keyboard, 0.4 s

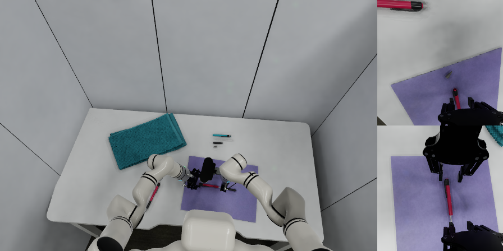R 147 1268 410, -1 99 14, 25 -13 96, 34. L 39 1264 416, 45 89 6, 34 -23 91, 34. Camera 1316, 0 87 48, 100 1 0

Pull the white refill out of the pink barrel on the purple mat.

R> a3 f3 s3 i1 q2 l1 x1 L> d3 f2 s2 k1 q3 x1
